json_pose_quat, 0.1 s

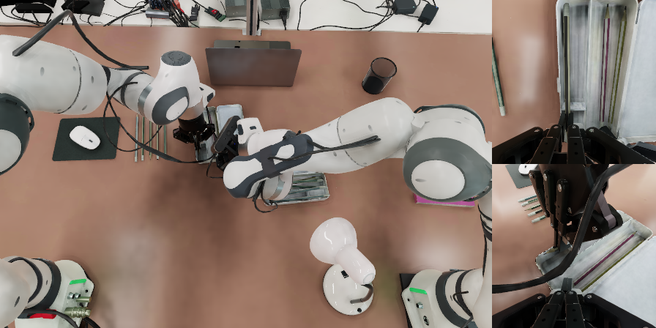R 415 109 26, 28 60 -75, 91 -42 0, 1. L 439 175 39, -16 -3 -99, 19 -98 0, 6. Camera -23 14 965, 39 0 -92, 3 -100 1
{"right": {"position": [0.415, 0.109, 0.026], "rotation": [0.189, -0.789, -0.503, -0.299], "gripper": 0.001}, "left": {"position": [0.439, 0.175, 0.039], "rotation": [0.009, 0.992, 0.097, -0.081], "gripper": 0.006}}

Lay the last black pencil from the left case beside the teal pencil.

{"right": {"position": [0.417, 0.110, 0.032], "rotation": [0.189, -0.788, -0.503, -0.301], "gripper": 0.000}, "left": {"position": [0.436, 0.175, 0.043], "rotation": [0.008, 0.992, 0.102, -0.078], "gripper": 0.000}}
